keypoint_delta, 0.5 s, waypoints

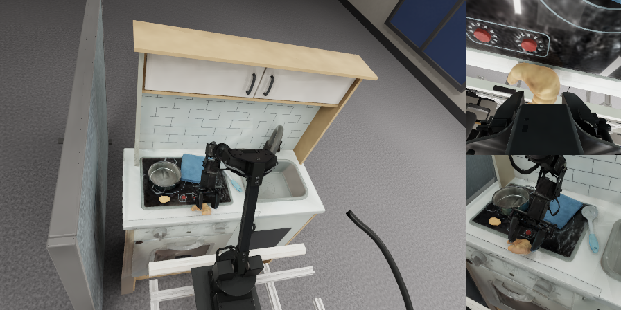R 126 725 460, 7 72 -69, 93 20 30, 40. Camera 763, 20 72 67, 96 -27 0

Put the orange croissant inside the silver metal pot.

R500509492496503503504504507
